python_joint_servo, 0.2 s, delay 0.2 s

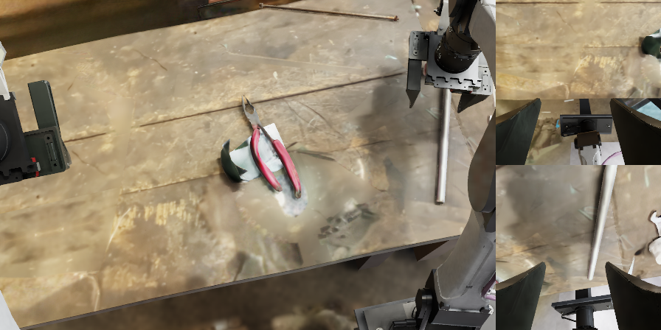R joints -16 111 92 -65 1 4, 341 -323 88, 8 -4 -100, -33 -94 1, 76. L joints 11 85 111 -87 6 10, 273 274 307, 48 -1 -88, -1 -100 1, 87. Camera 3 10 856, 36 0 -93, -18 -98 -7
right.servo_j([-0.273, 1.946, 1.598, -1.137, 0.011, 0.070])
right.gripper.move(0.076)
left.servo_j([0.196, 1.478, 1.929, -1.525, 0.103, 0.177])
left.gripper.move(0.087)

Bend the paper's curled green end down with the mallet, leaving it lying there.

right.servo_j([-0.370, 2.009, 1.703, -1.148, -0.002, -0.009])
